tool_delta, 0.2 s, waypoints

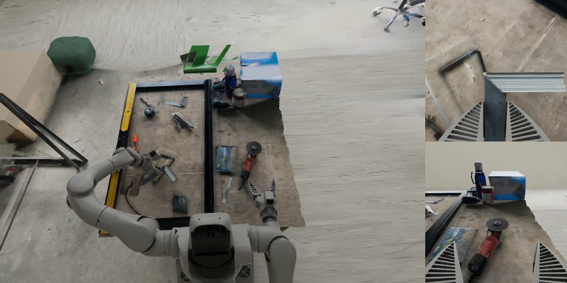R 240 1205 462, 0 37 93, 100 0 0, 119. L -358 1346 591, 24 95 19, 62 0 -79, 32. Camera 1417, -2 86 51, 100 2 0

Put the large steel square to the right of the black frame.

L506510499500500500468
